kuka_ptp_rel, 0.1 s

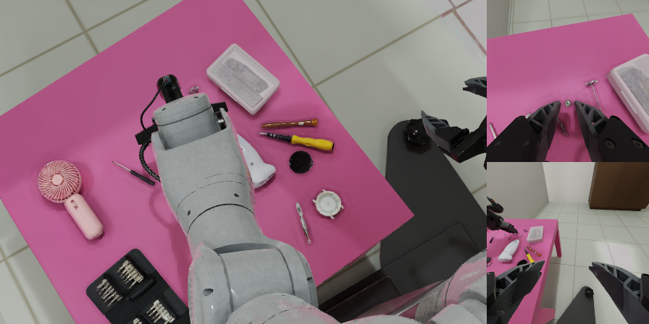R joints -138 -76 86 -108 9 2 -1, 253 -194 170, 80 14 -58, 15 -99 -3, 79. L joints 66 -85 -65 -34 -21 27 5, 479 156 19, 45 -6 -89, -12 -99 0, 22. Camera 81 246 1133, 24 -13 -96, -48 -88 0

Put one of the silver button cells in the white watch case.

L: PTP_REL {A1 -0.30, A2 -0.14, A3 0.05, A4 0.71, A5 0.04, A6 -0.37, A7 -0.18}
L: GRIP(22.0)
